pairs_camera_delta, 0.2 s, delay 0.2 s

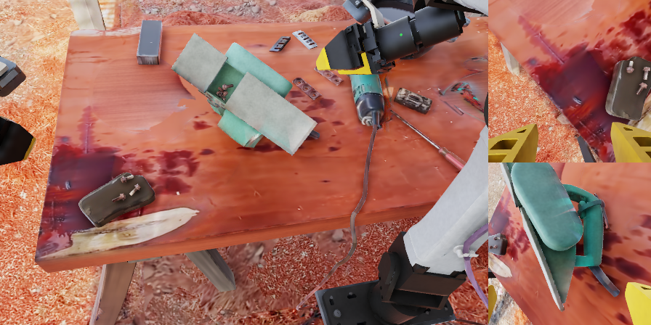R 159 -172 608, -78 21 60, 58 -15 80, 93. L -335 -39 498, 25 12 96, 87 40 -27, 51. Camera 557, 9 -59 -80

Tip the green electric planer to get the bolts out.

R: position x=-51 y=-21 z=+50 rotation rx=+6.6 ry=-28.9 rz=-1.1 | L: position x=+65 y=+2 z=+73 rotation rx=+8.4 ry=+17.9 rz=+16.3 grip=-15
